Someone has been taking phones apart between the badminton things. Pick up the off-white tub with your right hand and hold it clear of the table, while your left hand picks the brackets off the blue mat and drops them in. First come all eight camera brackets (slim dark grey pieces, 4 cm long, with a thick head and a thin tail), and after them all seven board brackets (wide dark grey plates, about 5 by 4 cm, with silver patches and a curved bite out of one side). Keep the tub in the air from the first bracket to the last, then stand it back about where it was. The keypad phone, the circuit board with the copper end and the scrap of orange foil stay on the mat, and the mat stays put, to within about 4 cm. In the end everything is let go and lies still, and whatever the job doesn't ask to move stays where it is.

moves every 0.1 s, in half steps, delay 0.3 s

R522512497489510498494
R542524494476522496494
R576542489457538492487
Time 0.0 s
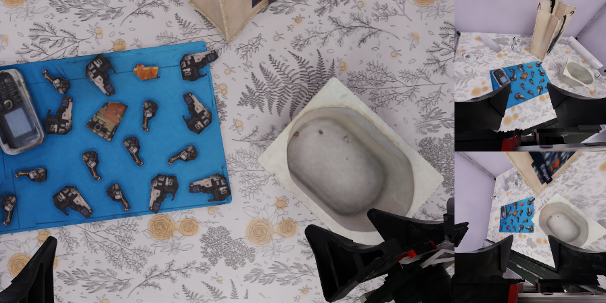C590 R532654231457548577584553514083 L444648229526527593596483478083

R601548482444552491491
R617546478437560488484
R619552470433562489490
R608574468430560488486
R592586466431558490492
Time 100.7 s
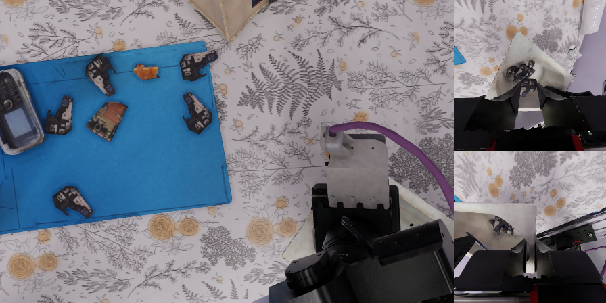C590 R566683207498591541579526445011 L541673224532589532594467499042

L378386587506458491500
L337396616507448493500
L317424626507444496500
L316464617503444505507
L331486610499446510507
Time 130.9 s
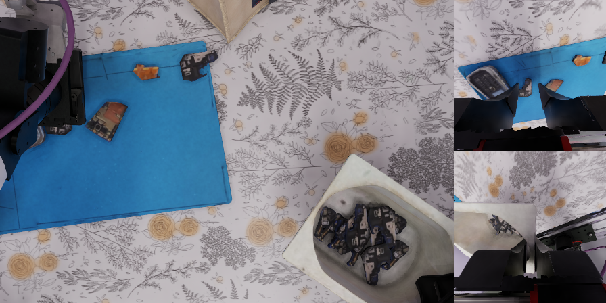C590 R566683207498591541579526445011 L441708267504593536600498494044

L501470521513498498500
L501470521513498498500
L500470519513498498500
L500470519512498500500
L501470516512498500500
L503472515511498498500
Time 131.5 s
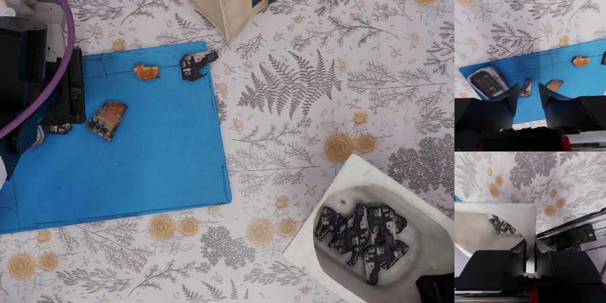C590 R566682207498591541579526445011 L441708268504593537600498494044

L503472515511498498500
L503472515511498498500
L503472515511498498500
L503472515511498498500
L503472515511498498500
L502474513509500499500
L502480511506500498500
L502490506
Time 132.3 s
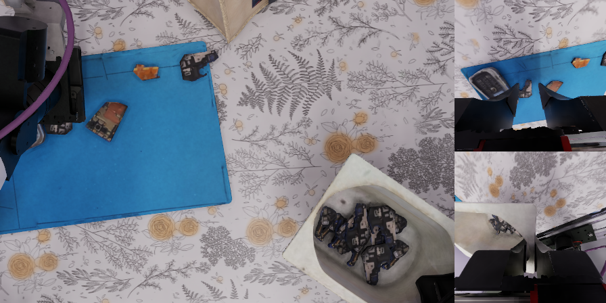C590 R566682207498591541579526445011 L441707269504592538600498494044

L502494506
L502496506
L502496506
L502496506
L502496506
L502496506
L502496506
L501496504
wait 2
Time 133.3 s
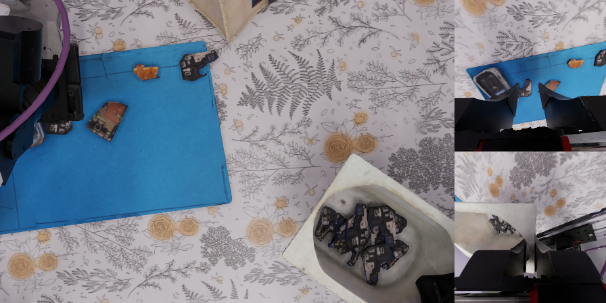C590 R566682207498591541579526445011 L441704270504591541600498494044

hold
L494528480486500504493
L488554460473500510493
L489566457470500510494
L489574457469500511500
L491570461472500509500
